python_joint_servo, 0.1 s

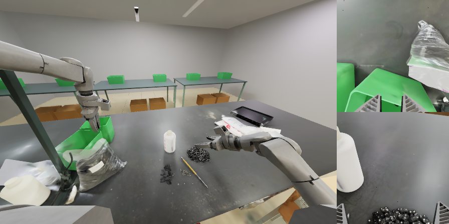R joints -84 -35 12 -130 16 -61 38, 390 -216 172, 63 44 -64, 58 -82 0, 119. L joints -69 57 155 -92 -28 33 -66, 382 481 293, 4 16 -99, -96 -25 -8, 26. Base. Camera -107 28 693, 87 0 -49, 0 -100 1
right.servo_j([-1.460, -0.616, 0.209, -2.278, 0.276, -1.061, 0.661])
right.gripper.move(0.119)
left.servo_j([-1.199, 0.991, 2.701, -1.614, -0.489, 0.576, -1.159])
left.gripper.move(0.026)
base.move(0.000, 0.000, 0.000)

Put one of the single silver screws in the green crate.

right.gripper.move(0.120)
left.servo_j([-1.220, 0.992, 2.696, -1.693, -0.493, 0.587, -1.147])
left.gripper.move(0.028)
base.move(0.000, 0.000, 0.001)
